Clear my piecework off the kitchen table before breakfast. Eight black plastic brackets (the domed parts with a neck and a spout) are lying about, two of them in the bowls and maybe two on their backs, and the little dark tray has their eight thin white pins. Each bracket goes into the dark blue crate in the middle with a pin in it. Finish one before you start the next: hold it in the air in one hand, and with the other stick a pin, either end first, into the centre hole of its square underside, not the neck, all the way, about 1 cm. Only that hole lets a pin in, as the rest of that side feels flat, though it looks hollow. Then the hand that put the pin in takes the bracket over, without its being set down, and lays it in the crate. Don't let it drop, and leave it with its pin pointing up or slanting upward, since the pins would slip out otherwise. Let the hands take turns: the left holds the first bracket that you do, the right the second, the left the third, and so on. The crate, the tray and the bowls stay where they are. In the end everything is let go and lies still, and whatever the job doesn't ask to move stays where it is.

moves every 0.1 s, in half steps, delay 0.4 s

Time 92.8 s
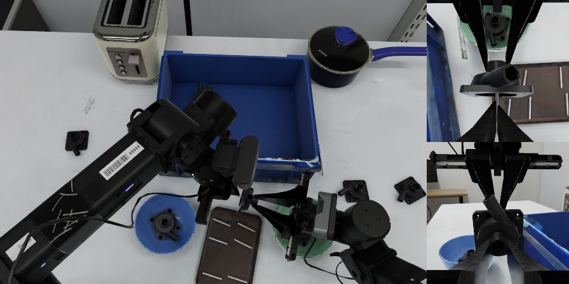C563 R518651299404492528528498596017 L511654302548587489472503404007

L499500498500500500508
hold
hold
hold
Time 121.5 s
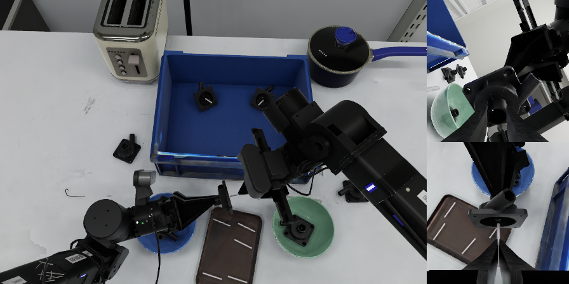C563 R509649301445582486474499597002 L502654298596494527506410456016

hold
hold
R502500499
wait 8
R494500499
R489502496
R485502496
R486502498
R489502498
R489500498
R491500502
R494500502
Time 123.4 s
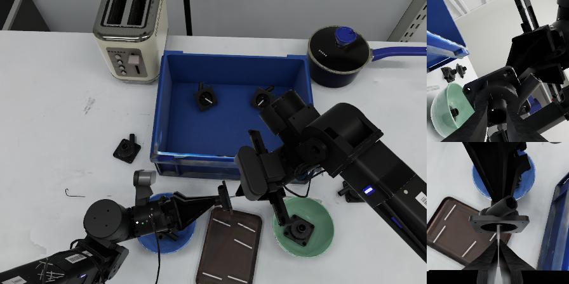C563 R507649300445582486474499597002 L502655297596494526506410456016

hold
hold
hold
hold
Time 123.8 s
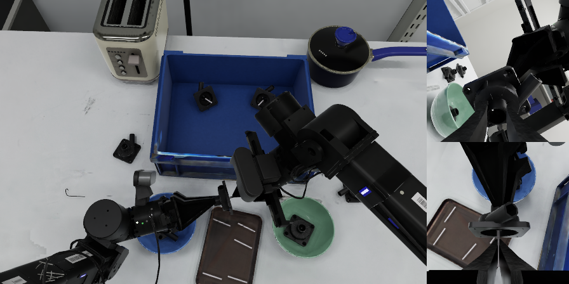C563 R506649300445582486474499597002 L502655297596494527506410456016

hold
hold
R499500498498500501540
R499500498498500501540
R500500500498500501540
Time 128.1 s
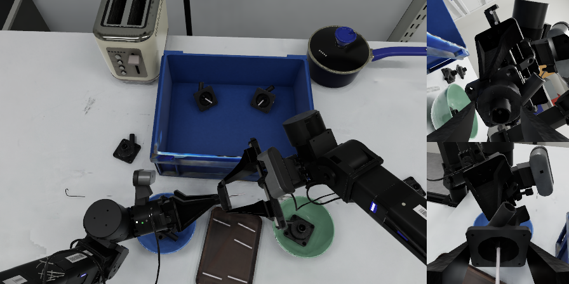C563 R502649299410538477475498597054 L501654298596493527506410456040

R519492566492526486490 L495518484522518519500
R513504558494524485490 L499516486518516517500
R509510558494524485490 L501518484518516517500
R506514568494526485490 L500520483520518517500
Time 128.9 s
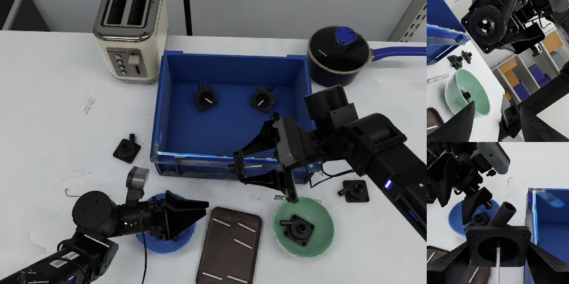C563 R509646315412547492493504600054 L497657294599502514510420441040

R506522571496526485490 L505524476519516516494
R504526575496528485490 L506526475520518517494
R504526569495526486490 L506524478519518516500
R506528571495528486490 L505526476520518517492
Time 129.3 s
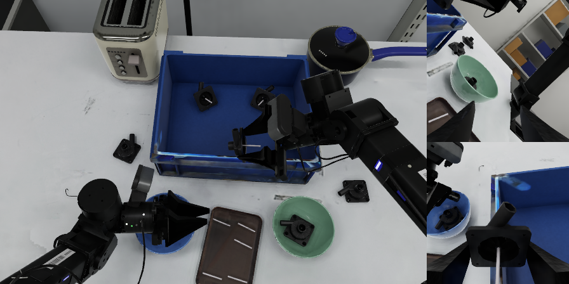C563 R511649328416554504510508599054 L498660291599510505511429430040

R505530574496528485490 L504526475522518516493
R506530568496526485490 L503524478519516516500
R505534566495526486490 L504524479519516516493
R504538569494528485490 L506524478523518518493
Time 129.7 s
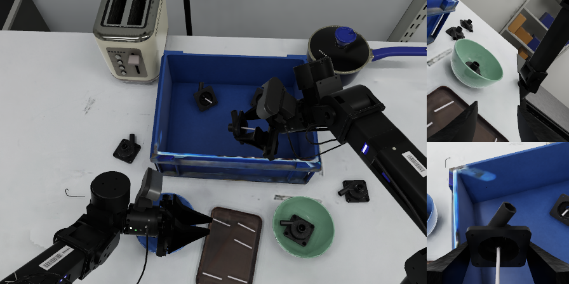C563 R511654341423562515526509596054 L499664288598520497510440421033

R504538562494526485490 L504522479519516516500
R503544558494528485490 L503524480519516516492
R500548560495528484490 L503526478520518517493
R499548556496526485490 L504522479519516516500
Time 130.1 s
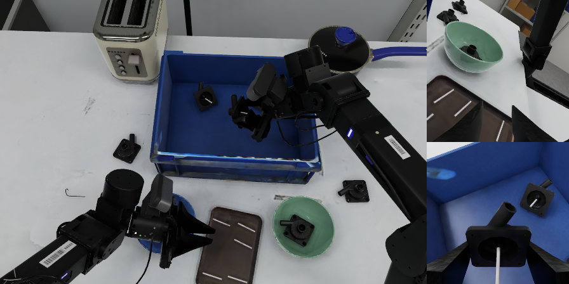C563 R512659353432569525542509590054 L500668284595531490506452413024

R497554550495528486490 L504522479519516516500
R494554549495528486490 L503522480520516517500
R494554545495526486490 L503520480519516516500
R495548534495524486490 L502520483516514515500
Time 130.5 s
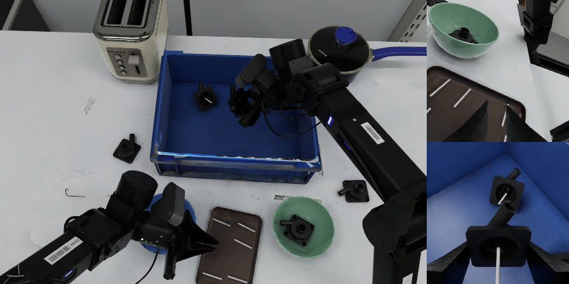C563 R513667364443576533557507582054 L501672280589542484501465406015

R498540527495524486490 L502518486515512514500
R498534521496522488490 L502516489514512512500
R499530516497518490490 L502512489510510510500
R501524514498514491490 L501508492506508508500
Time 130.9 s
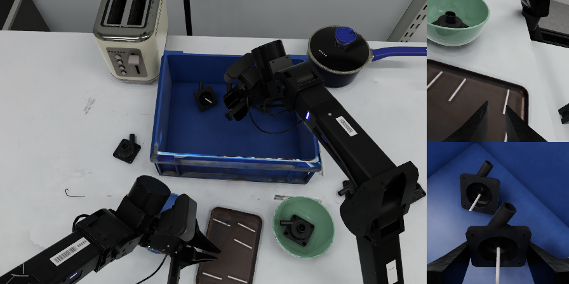C563 R512676372455581538569505572054 L502676277583553482494477403015

R501522514500510493490 L501508492508508507500
R501522512499508496490 L501510492509508508500
R500522510499506496490 L501510492510510510500
R498522511501506494490 L501512492510510510500
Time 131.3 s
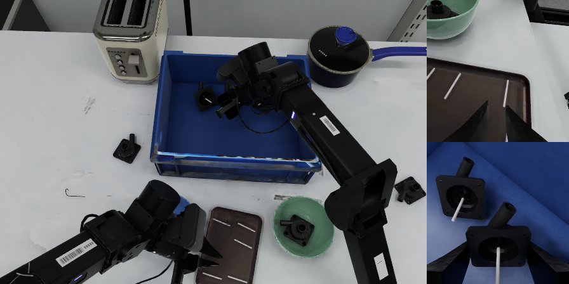C563 R511681375465584540577502564054 L503679275577561481488485402015

R497520510501506494490 L501510492510508510500
R500516507 L501506494505504506500
R502512506
R504508505
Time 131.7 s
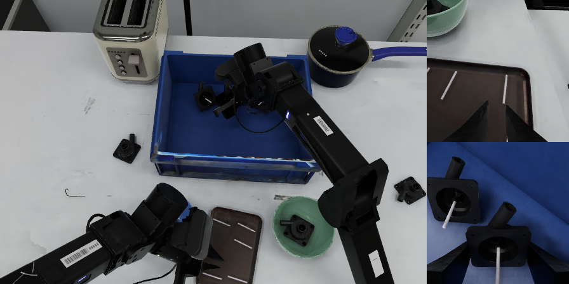C563 R511684377468585541580501561054 L503680274573566482483491402015

R504508505
R502508506
R502506506
R502506506
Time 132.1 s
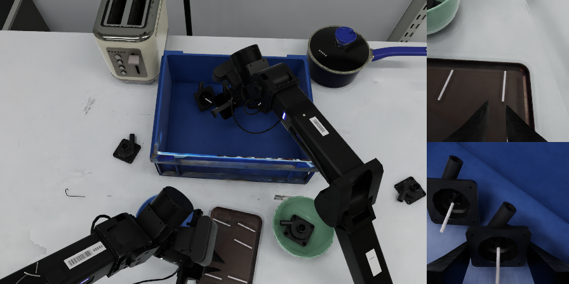C563 R510685377469586541580500559054 L504681273570569482480495402015

R501504504
hold
hold
hold
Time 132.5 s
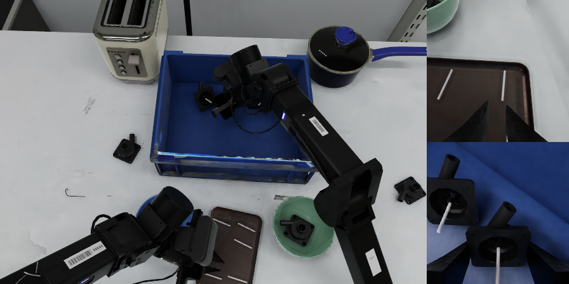C563 R511686377470586541581500559054 L503682273570569482480494402015

hold
R500500500500500500514 L505514494510508507500
R500500500500500500512 L509530488519516516500
R507478490500500500510 L508536491522516516500
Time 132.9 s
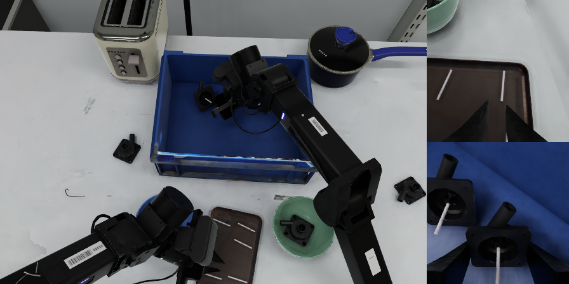C563 R511686378471586542581499559054 L503681273570569482480494402015

R516456478 L506534498517510512500
R522438463499498498494 L504520502511504504500
R524430459498494497494 L502508506506500501500
R526440455494492495500 L501502504
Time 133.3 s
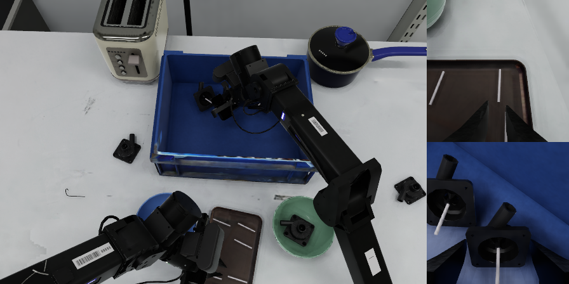C563 R511686377471586542581499559064 L505684271565574481474498403015

R528450447491488492492
R527448440491486492492
R528448437491486492495
R516470455494490495500
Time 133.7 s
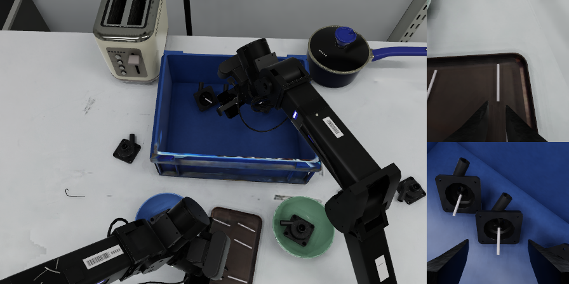C563 R514675372471586541580499560059 L505687270562577483471502404015

R516476451492488493493
R520474440491486492493
R526460428491484492495
R517470452495488494500
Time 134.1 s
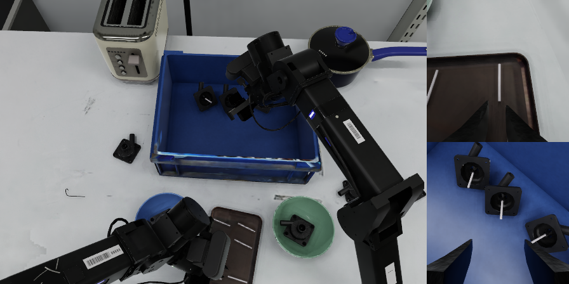C563 R519665363473589536576497564052 L506687271562577484471503404015

R517480450494488495492
R524484435491488492493
R528470424491486492500
R517476450495490494500
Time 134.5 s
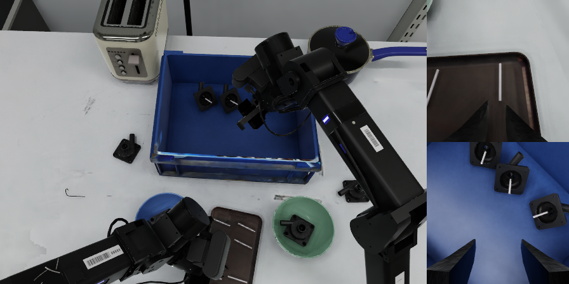C563 R523660354475591531572496569045 L506687271562577484472503404015

R520488447495488494500
R527494432491488492500
R531484422493486490500
R520486447495490494500
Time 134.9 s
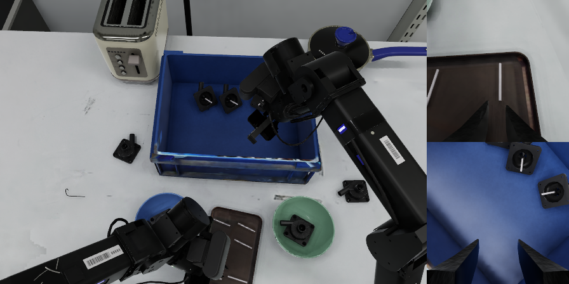C563 R526656345477594526567496574039 L505688271562577484471503404015

R520496447495488494500
R528502434492488493500
R531498422491486492500
R522496449495490494500
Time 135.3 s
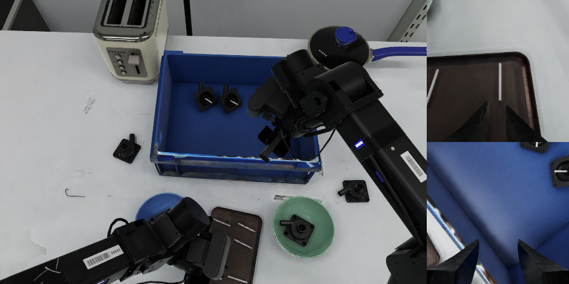C563 R530654334479595522562496578039 L505688271562577484471503404015

R522506446494488492500
R526514435494488492500
R531514422491486492500
R520506450496490495500
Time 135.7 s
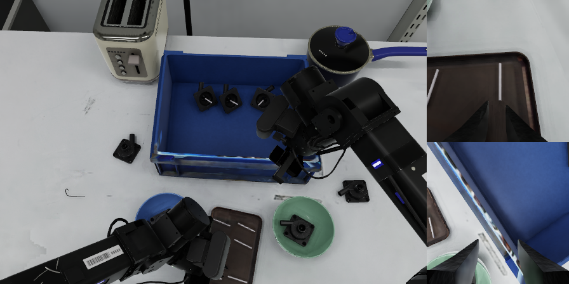C563 R534654323482597517557496582039 L505688271562577484471503404015

R521512452495490494500
R526520438494488492500
R530522430491486492500
R521512452494490495500
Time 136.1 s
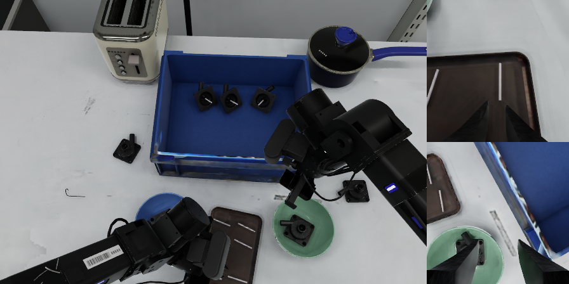C563 R538657313486598512552497586039 L505688271562577484471503404015

R517516460495490494500
R517522460495488494500
R517522462495488494500
R513516470496490495500
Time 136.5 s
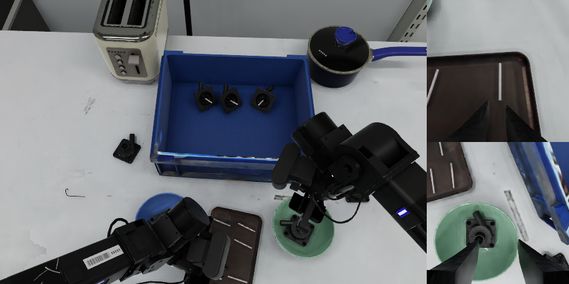C563 R542660303489599508546498589039 L505688271562577484471503404015

R511512474496492498500
R508506481
R506506485
R505510486497496500500
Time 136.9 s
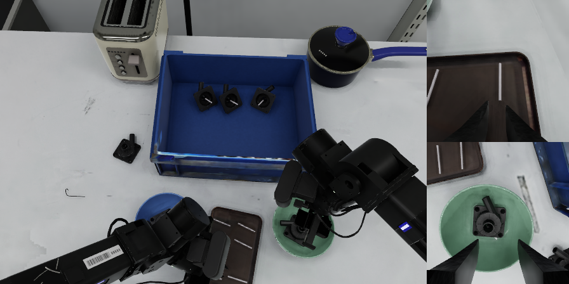C563 R544665297493600505541498591039 L505688271562577484471503404015

R505514486
R505514486498496497500
R505512486
R503508488
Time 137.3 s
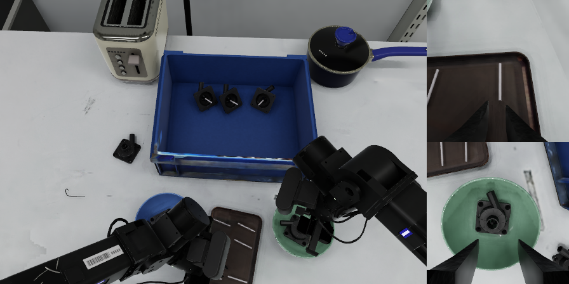C563 R545667295494600504539499592039 L505688271562577484471503404015

R504502489
R504498492
R504498492
R504498492
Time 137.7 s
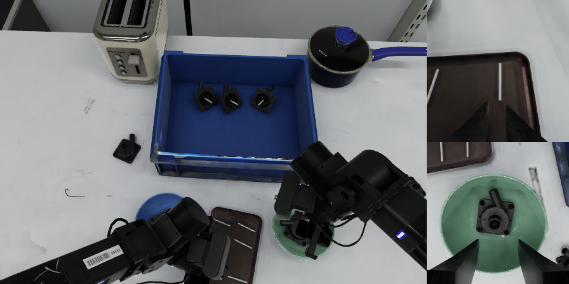C563 R546670294495600503538499593039 L505688271562577484471503404015

R506498491
R504500492
R502500493
hold
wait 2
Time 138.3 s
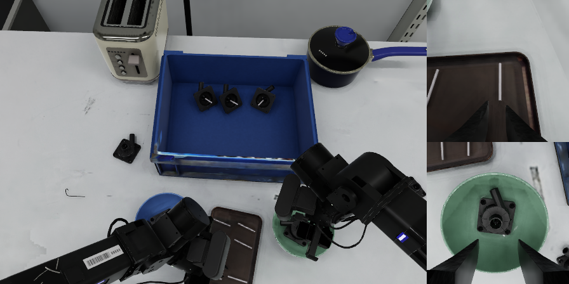C563 R546670294495600503538499593039 L505688271562577484471503404015

hold
R495520504492498496500 L512506496
R492540506486498491500 L526510491
R493532508488500491500 L521508494
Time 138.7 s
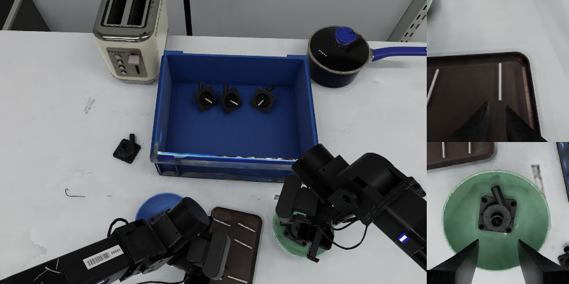C563 R546670293496600503537499593039 L505688271562577484471503404015

R495528506491500494500 L519508498
R496530505494500495500 L517510500
R496532505494502495500 L518512497
R498526504494502495500 L514510499
R498518504495502496500 L510508500
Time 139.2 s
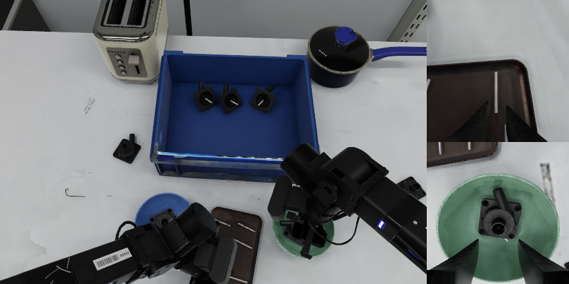C563 R545675294501600495536504593039 L509689269562577483470503405015

R500516503 L506508501
R500516500499500498500 L504510499
R498518501499500498500 L502512499
R500518503498502497500 L503510500
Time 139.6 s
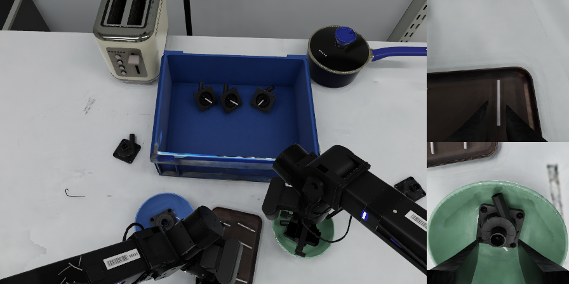C563 R545681294504600491536507593039 L511691269562577484471503404015

R500516503 L503508500
R501510502 L503506500
R501504502 L500506500
L499504498
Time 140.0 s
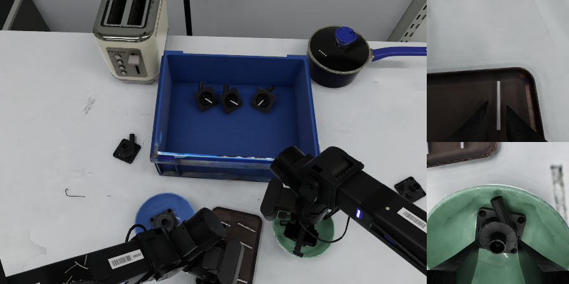C563 R545684294505599490536508593039 L512693269562577484471503404015

L497504500
L497506500
L497504500
R501502502500500500461 L497504500500500503485
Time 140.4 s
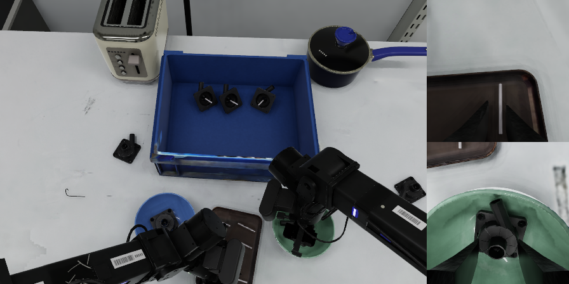C563 R544685294505599489536508593039 L513693269563576484471504404015

R501502502500500500461 L497504500500500503485
R500500500500500500475 L495504496
R500500500500500500483 L495504496
R500500500500500500483 L496504498
R500500500500500500483 L498504497
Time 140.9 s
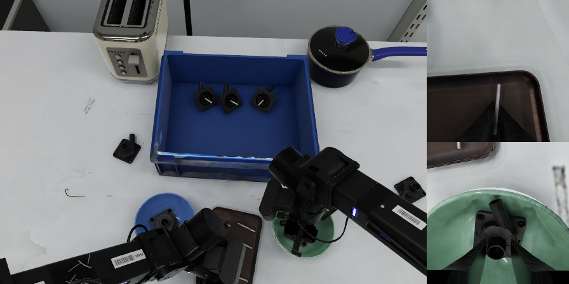C563 R544685294505599489537508593021 L513693269563576485471504404003

L498502497
L496502498
L496502498
L498502497
L498502497
L496502498
L499502498
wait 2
R500492500501500504490 L504494502502500499499
R498484501504500509490 L508488504502500496499
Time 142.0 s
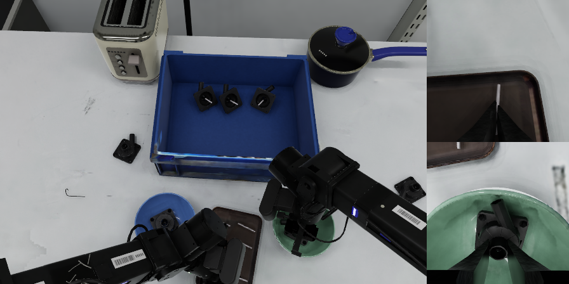C563 R545685294505599489537508593018 L513693269563576484471504404002

R497474500508498524490 L513476508506500491499
R493470500512496536490 L518460511508500487499
R490462500514494542490 L519442518504498479499
R487458502514494542490 L520428523500498473499
R485456504513494540490 L513420538497498472499
R482458503512494539490 L509418548498500474499
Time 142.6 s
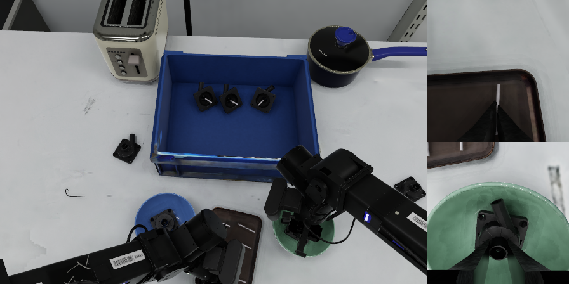C563 R545682294497600492537508593018 L512693268561577484471503404002

R484466502510494530490 L506428545500500477499
R481466502510494530490 L503432548499502478499
R481464502511496532490 L500432557499502476499
R480462503511496532490 L499434558500502477499
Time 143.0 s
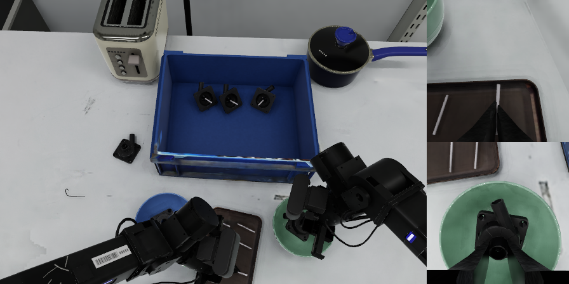C563 R544674294473596500534509594018 L512683272568571484474503404002

R476466505511496532490 L498434557500502477499
R472470506511494532490 L496432561500502477499
R470470507513494530490 L496436561502502479499
R466470508513496530490 L494436559502502479499
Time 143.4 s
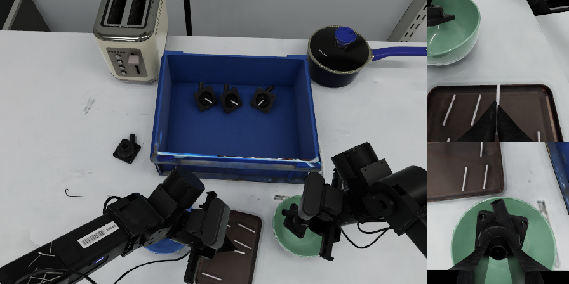C563 R542668294456590505530509595018 L510674281574565482475501403002

R463470508512496533490 L493434560502502479499
R464472509511496532490 L495436556502500479499
R460466510515496536490 L498436554500500477499
R453462510516496541490 L502434556499500476499
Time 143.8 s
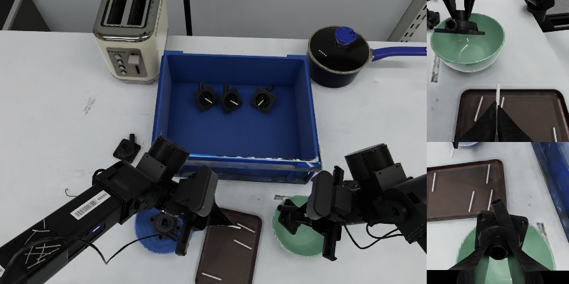C563 R538663295441580509527509596018 L508665292579558480477499403002

R466468508513498530490 L502450539503500480499
R467470510511498532490 L511460522504502485499
R462468509513496538490 L519460518505502486499
R456466511516496545490 L516466515506500488499
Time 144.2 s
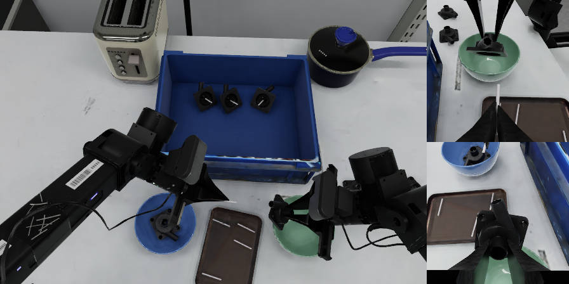C563 R532659296427567513524507597018 L506656301584550479478496403002

R457466510518496544490 L510474510507500490499
R470472507516496531490 L507478510508500491499
R475474506514496529490 L506480511508500491499
R476476505514498532490 L506480511508500491499
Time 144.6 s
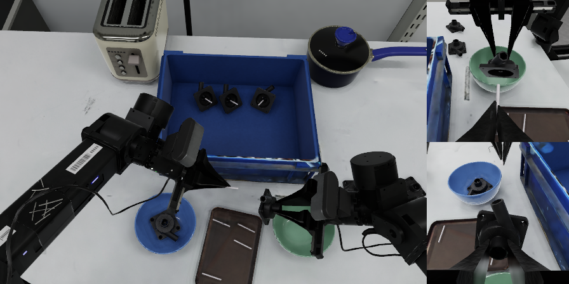C563 R527656298415550517523506597018 L507652305587545478478495403002

R478478504513498530490 L506480511508500491499
R481474504516496531490 L506484508508500494499
R482478503517496532490 L504490505
R484478502516496531490 L501496504
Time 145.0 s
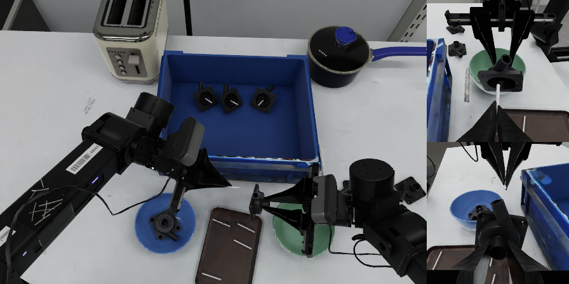C563 R522654299407532519521504598018 L508651305587544478478495403002

R485476504514498525490
R487476502512498519490
R492482499508498511490
R496486498505500506490
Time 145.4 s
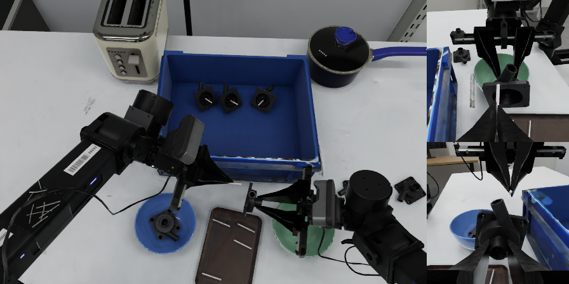C563 R519653299403514519520502598018 L508649306588542479478499403002

R499490498
R500492500
R498490501
R498492501
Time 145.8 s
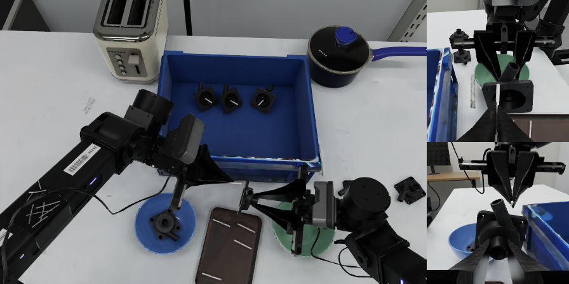C563 R517652300402504519519500598018 L508649306588542480478500403002

R500492500
R501494502
hold
hold
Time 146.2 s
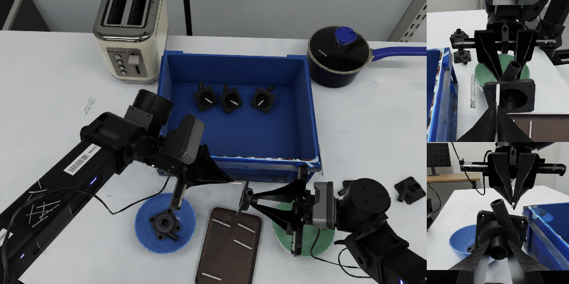C563 R517651299402503519519500598018 L508649306588542480478500403002

hold
R500500500516502498490 L496504498502500513499
R500502500532504496490 L492508496506500525499
R499502498528502497490 L486516491509498536499
R499502498513500498490 L483522488509498538499
L486518491505498526499
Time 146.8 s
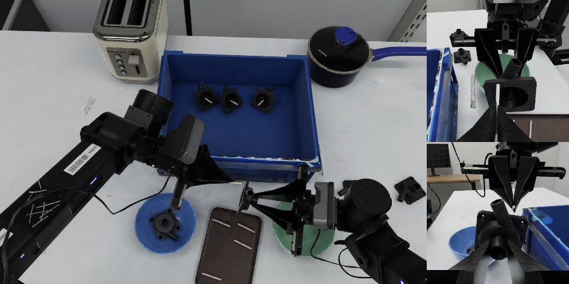C563 R517650299402503519519498598018 L508649306588543480478500403002

L490514493505498524499
L491516492506498528499
L494512492505498524499
L495514494505498526499
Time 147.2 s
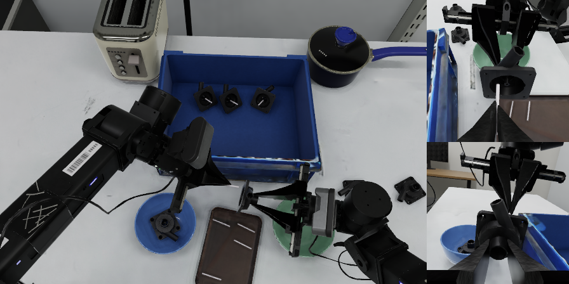C563 R517650299402501521520485597018 L507651305579559483477501403002

L499512496507498532499
L501510494506496531499
L499510496504496525499
L496508498501496514499
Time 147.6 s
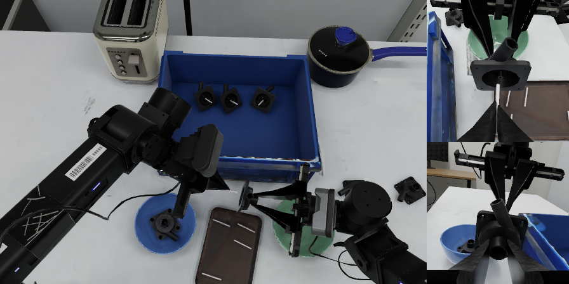C563 R517650299402501520520485597018 L506652304570570485477503403002

L494506499499496508499
L494504499
L494504499
L497502500
